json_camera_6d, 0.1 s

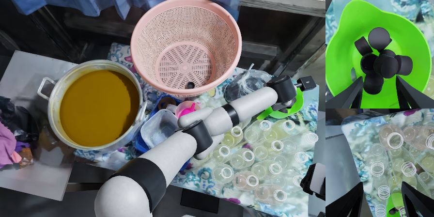R 380 200 576, 5 36 93, -89 -40 21, 48. L 430 -29 847, 47 23 85, 21 91 -36, 43. Camera 919, -10 -31 -95
{"right": {"position": [0.380, 0.200, 0.576], "rotation": [-0.449, 0.841, -0.302, -0.892, -0.402, 0.207], "gripper": 0.048}, "left": {"position": [0.430, -0.029, 0.847], "rotation": [0.857, -0.350, -0.378, 0.212, 0.909, -0.359], "gripper": 0.043}}

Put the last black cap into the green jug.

{"right": {"position": [0.380, 0.200, 0.576], "rotation": [-0.450, 0.840, -0.304, -0.892, -0.403, 0.206], "gripper": 0.049}, "left": {"position": [0.428, -0.031, 0.843], "rotation": [0.857, -0.350, -0.378, 0.212, 0.909, -0.360], "gripper": 0.044}}
